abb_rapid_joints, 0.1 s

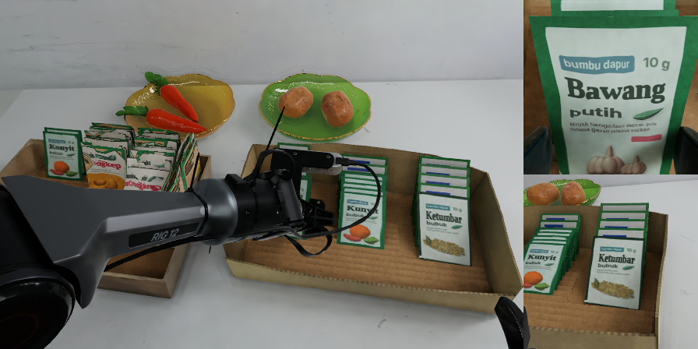R joints 4 -1 2 -1 18 7, 178 -280 140, 96 7 -27, 5 -100 -8, 100. L joints -46 116 -76 39 29 -67, 384 -10 44, 56 -13 -82, -20 -98 2, 65. Camera 6 22 530, 70 1 -72, -1 -100 -2
T_ROB_R: MoveAbsJ [3.8,-1.4,1.9,-1.3,18.0,6.6], vmax, fine, tool0;
T_ROB_R: g_MoveTo 99.8;
T_ROB_L: MoveAbsJ [-45.6,116.5,-76.1,39.3,29.3,-66.9], vmax, fine, tool0;
T_ROB_L: g_MoveTo 65.3;

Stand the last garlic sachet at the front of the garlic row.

T_ROB_L: g_MoveTo 79.3;
